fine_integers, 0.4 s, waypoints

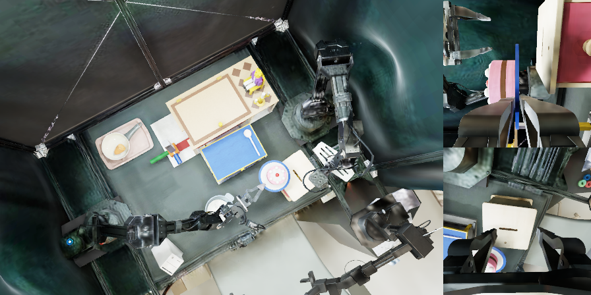R -197 -365 237, -4 12 -99, -96 -26 1, 62. L -157 -148 162, 11 -99 0, 1 0 -100, 4. Camera -109 9 1459, 12 -7 -99, -48 -88 0
-19663,-36495,23674,-24357,18628,1666,6240,-15659,-14824,16158,-1085,21589,-21640,360

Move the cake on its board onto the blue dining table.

-19639,-36476,23674,-24346,18625,1664,6236,-4669,-3341,16157,235,22262,-22289,0
